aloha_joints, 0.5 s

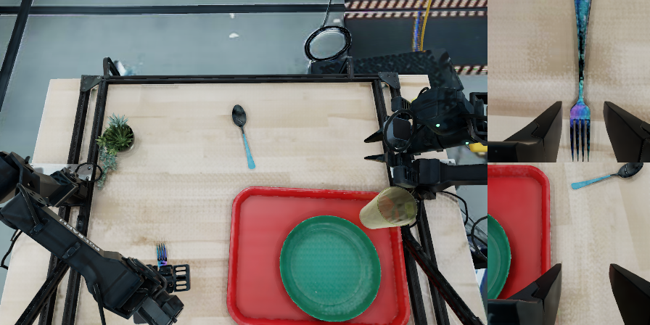R joints -13 42 55 -68 -1 -8, 40 -280 226, 12 59 -80, 99 -12 6, 36. L joints -42 106 75 -58 -1 45, -221 207 67, 0 0 -100, -7 100 0, 30. Camera -211 3 859, 33 -1 -94, -2 -100 0
[-0.725, 1.855, 1.313, -1.017, -0.010, 0.780, 0.38, -0.226, 0.727, 0.961, -1.183, -0.017, -0.135, 0.45]

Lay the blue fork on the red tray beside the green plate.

[-0.723, 1.931, 1.190, -0.818, -0.005, 0.787, 0.36, -0.226, 0.727, 0.961, -1.183, -0.017, -0.135, 0.45]
